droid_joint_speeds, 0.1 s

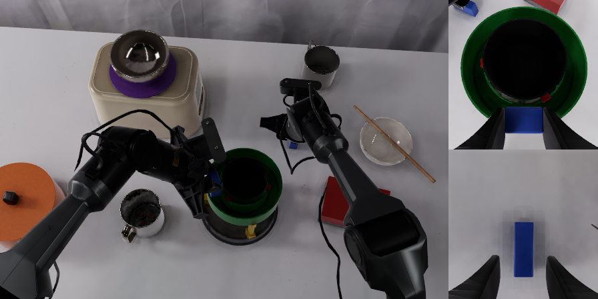R joints 16 133 -110 -10 55 32, 502 -120 61, 34 -3 -94, -8 -100 0, 38. L joints -28 94 -77 -27 57 55, 321 52 203, 17 -48 -86, -94 -35 0, 29. Camera 5 6 981, 43 3 -90, 7 -100 0

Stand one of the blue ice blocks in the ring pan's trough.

[0.00, 0.00, 0.00, 0.00, 0.00, 0.00, 0.63, 0.02, 0.01, 0.12, -0.05, -0.11, 0.08, 1.00]
